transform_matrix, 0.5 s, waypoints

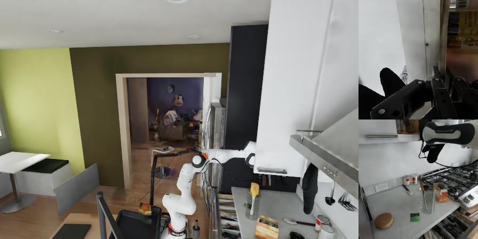R 806 -2 556, 91 -33 -26, 23 -13 96, 10. Camera 20 -1106 1117, -2 97 -22, 100 2 0
matrix: 0.347 0.233 0.908 0.806 0.937 -0.125 -0.326 -0.002 0.038 0.964 -0.262 0.556; gripper: 0.010

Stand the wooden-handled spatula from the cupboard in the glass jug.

matrix: 0.428 0.258 0.866 0.788 0.903 -0.158 -0.399 -0.012 0.034 0.953 -0.300 0.576; gripper: 0.000
